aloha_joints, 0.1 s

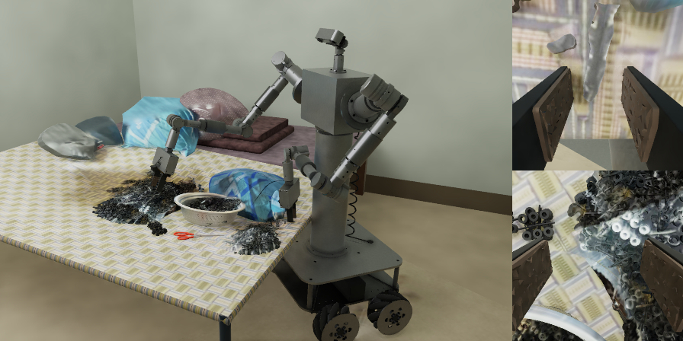R joints 137 -97 -72 -62 9 81 -6, 671 -284 151, 39 9 -92, 22 -98 0, 61. L joints 47 116 -14 -80 -39 88 -59, 128 -24 25, -9 3 -100, -68 -74 4, 32. Camera 890 1615 902, -32 -88 -34, -94 34 0
[0.813, 2.032, -0.253, -1.395, -0.685, 1.542, -1.030, 0.41, 2.386, -1.693, -1.260, -1.076, 0.163, 1.405, -0.108, 0.78]

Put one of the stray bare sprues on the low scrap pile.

[0.805, 2.028, -0.248, -1.393, -0.693, 1.538, -1.033, 0.41, 2.383, -1.698, -1.264, -1.080, 0.164, 1.403, -0.112, 0.77]
